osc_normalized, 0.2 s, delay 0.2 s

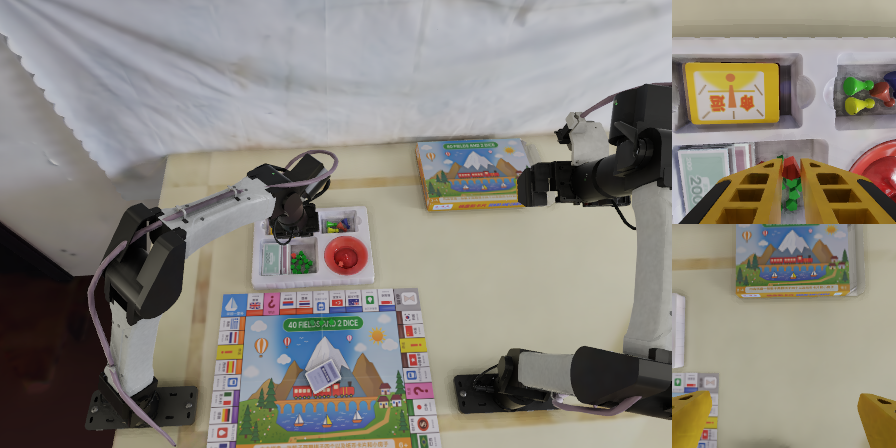R 268 -395 320, 47 0 -88, 0 -100 -1, 94. L 352 50 74, 25 -9 -96, 3 -99 10, 10. Camera -116 -10 874, 51 -2 -86, -4 -100 0

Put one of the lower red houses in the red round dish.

[0.000, 0.000, 0.000, 0.000, 0.000, 0.000, -1.00, -0.021, -0.074, -0.039, 0.011, 0.028, -0.009, 0.88]
